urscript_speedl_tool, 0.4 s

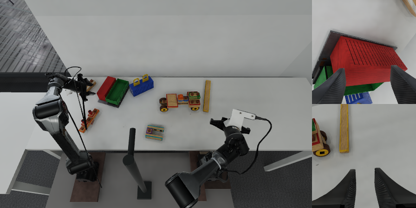R 335 692 355, 22 63 74, 96 0 -28, 23. L -384 784 613, 40 81 42, -29 -33 90, 53. Camera 889, 0 84 54, 100 0 0

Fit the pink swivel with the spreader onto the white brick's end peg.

speedl(in_tool([0.000, 0.000, 0.000, 0.00, 0.00, 0.00]), a=5) # right
rq_move(194) # right
speedl(in_tool([0.092, 0.044, -0.016, -0.10, 0.10, -0.70]), a=5) # left
rq_move(107) # left
